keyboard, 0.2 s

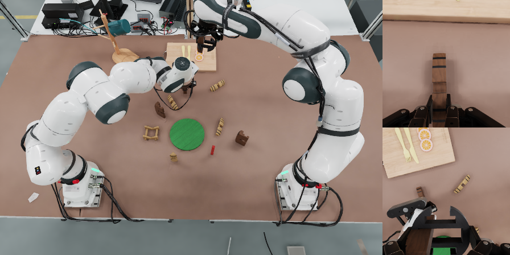R 62 757 810, 0 100 0, 97 0 -25, 83. L -49 1094 806, 0 95 32, 100 -1 4, 21. Camera 1123, -1 90 44, 100 1 0

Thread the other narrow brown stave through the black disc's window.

R> x40 L> x21
